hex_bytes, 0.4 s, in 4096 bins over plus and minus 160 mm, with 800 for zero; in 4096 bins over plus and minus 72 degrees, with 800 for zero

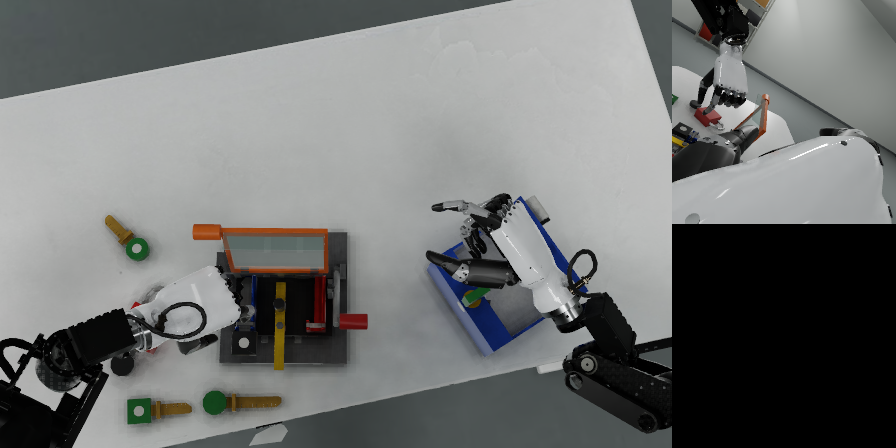R 119 991 246, -99 4 11, 7 -58 81, 52, tips -18 110 203, -17 183 218, -32 110 174, -53 115 167, -72 125 156. L -150 1157 152, 28 93 -24, 84 -12 54, 39, tips 30 110 190, 32 184 200, 39 126 148, 60 131 142, 81 134 135. Camera 1276, 0 97 25, 100 0 0

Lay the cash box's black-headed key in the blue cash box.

7F98037F97FC80080459680080080080080080080080080080080080080080080082F8259C593590B9FD76D800800800800800800800800800800800800800800800
